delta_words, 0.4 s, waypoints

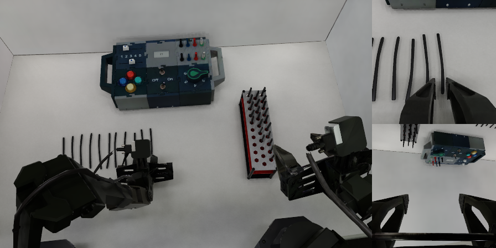R 188 545 218, -30 57 77, -95 -6 -32, 71. L -130 902 323, -2 68 73, 100 0 3, 13. Camera 931, -2 90 43, 100 2 0

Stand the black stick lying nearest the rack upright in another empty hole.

R right 0 L right 3 down 17 near 1 tipaway 0 open 1
